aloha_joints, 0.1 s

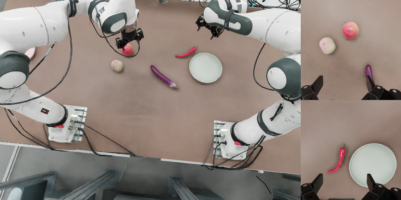R joints 23 11 0 -111 2 121 55, 542 -286 223, -3 2 -100, -56 -83 0, 89. L joints -17 4 -26 -117 0 119 -78, 398 136 256, -1 1 -100, 54 -84 -2, 89. Camera -141 -15 1136, 26 2 -96, 9 -100 1
[-0.299, 0.069, -0.461, -2.040, -0.006, 2.077, -1.361, 1.00, 0.402, 0.187, -0.001, -1.937, 0.034, 2.117, 0.962, 1.00]

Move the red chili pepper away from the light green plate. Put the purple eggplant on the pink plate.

[-0.353, 0.159, -0.480, -1.998, 0.052, 2.127, -1.556, 1.00, 0.428, 0.218, -0.002, -1.964, 0.008, 2.190, 1.081, 1.00]
